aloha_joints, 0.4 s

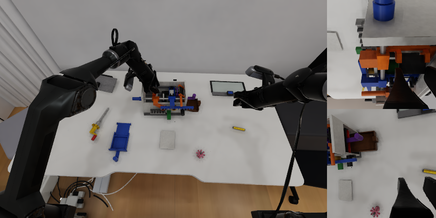R joints -4 98 -51 37 28 -32, 367 -274 201, 38 23 -90, -4 -96 -27, 29. L joints -18 147 -127 -25 63 -103, 488 46 136, 2 -44 -90, 100 2 1, 35. Camera 22 -2 684, 54 2 -84, 3 -100 0
[-0.320, 2.571, -2.211, -0.434, 1.107, -1.802, 0.35, -0.072, 1.715, -0.886, 0.645, 0.483, -0.561, 0.29]

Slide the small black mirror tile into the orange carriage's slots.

[-0.319, 2.561, -2.209, -0.433, 1.115, -1.804, 0.50, -0.002, 1.795, -0.848, 0.329, 0.296, 0.077, 0.28]
